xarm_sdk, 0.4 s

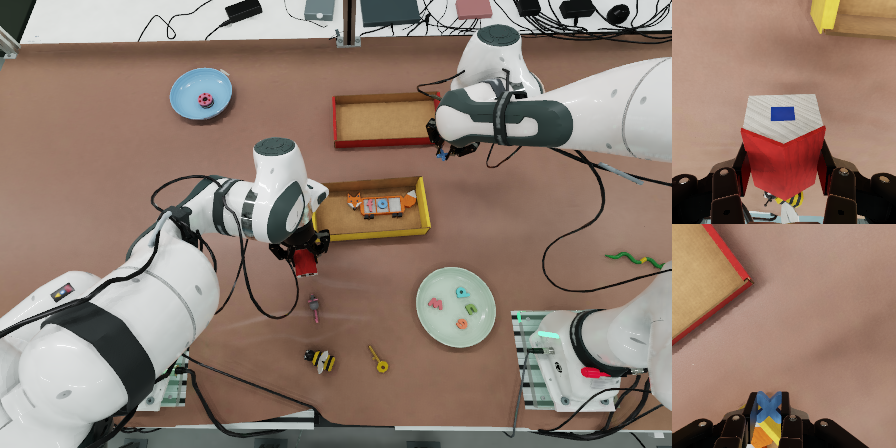R 462 -244 129, -4 -1 -100, -57 -82 3, 23. L 183 119 104, -33 -6 -94, 14 -99 1, 52. Camera -12 26 938, 33 2 -94, -1 -100 -2
right.set_servo_cartesian([462.0, -243.5, 129.2, 178.3, 1.7, -35.0])
right.set_gripper_position(225)
left.set_servo_cartesian([183.4, 118.5, 103.6, 179.4, 19.7, 7.8])
left.set_gripper_position(495)

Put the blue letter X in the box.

right.set_servo_cartesian([386.5, -145.1, 131.4, 179.5, -0.1, -3.6])
right.set_gripper_position(0)
left.set_servo_cartesian([172.4, 125.7, 38.7, 180.0, 22.1, 13.9])
left.set_gripper_position(114)
